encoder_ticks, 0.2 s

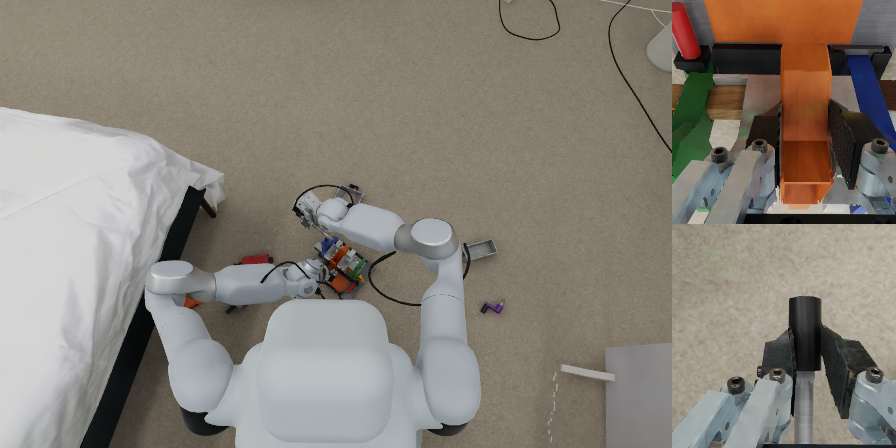R joints 8 81 -81 58 83 -26 4, 567 114 129, 31 41 -86, 79 -61 0, 19. L joints 9 -58 72 -96 95 -24 38, 387 3 97, 35 -28 -90, 61 79 -1, 28. Camera 43 -14 1495, 34 0 -94, 1 -100 0
2142,2975,1125,2711,2996,1750,2094,19,2146,1390,2873,961,3125,1770,2485,28

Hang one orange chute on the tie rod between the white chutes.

2142,2974,1123,2706,2994,1747,2088,6,2146,1390,2873,961,3126,1771,2485,15
